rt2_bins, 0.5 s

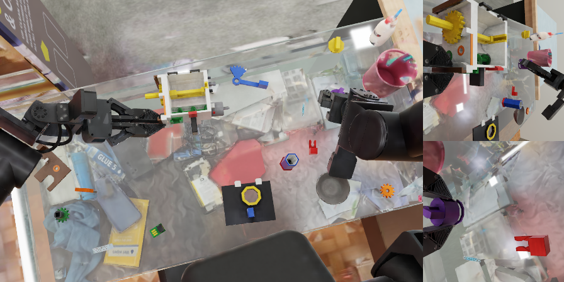R 386 -330 25, 45 -20 -87, 41 91 0, 39. L 412 85 63, -12 -86 -50, -99 14 0, 7. Camera 167 23 961, 20 -5 -98, -24 -97 0

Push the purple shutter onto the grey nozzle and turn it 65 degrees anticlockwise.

0 129 140 158 141 148 108 255 128 128 128 128 128 128 255
